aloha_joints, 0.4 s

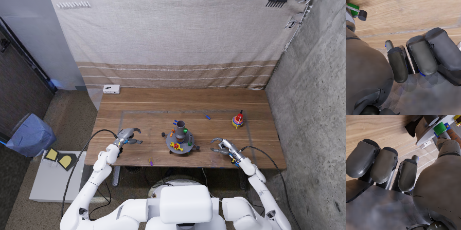R joints -85 -49 4 -100 10 28 12, 444 -220 131, 12 88 -46, -98 18 9, 43, tips -53 -139 233, -51 -188 234, -22 -142 136, 2 -144 130, 17 -149 127. L joints 94 68 -28 -125 -2 9 -13, 478 274 209, 8 -45 -89, 96 27 -5, 58, tips -79 136 216, -78 204 217, -40 150 120, -16 154 117, 1 158 112. Camera -108 40 1402, 54 1 -84, -1 -100 -2
[1.633, 1.187, -0.481, -2.189, -0.027, 0.153, -0.235, 0.61, -0.079, 0.136, 0.216, -0.078, 0.204, 0.217, -0.040, 0.150, 0.120, -0.016, 0.154, 0.117, 0.001, 0.158, 0.112, -1.476, -0.855, 0.077, -1.747, 0.179, 0.483, 0.207, 0.45, -0.053, -0.139, 0.233, -0.051, -0.188, 0.234, -0.022, -0.142, 0.136, 0.002, -0.144, 0.130, 0.017, -0.149, 0.127]

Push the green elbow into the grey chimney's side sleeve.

[1.633, 1.187, -0.481, -2.189, -0.027, 0.153, -0.235, 0.63, -0.079, 0.136, 0.216, -0.078, 0.203, 0.217, -0.040, 0.150, 0.120, -0.016, 0.154, 0.117, 0.001, 0.158, 0.112, -1.669, -0.885, 0.254, -1.826, 0.135, 0.387, 0.164, 0.52, -0.053, -0.138, 0.233, -0.052, -0.191, 0.234, -0.022, -0.142, 0.136, 0.002, -0.144, 0.130, 0.017, -0.149, 0.127]
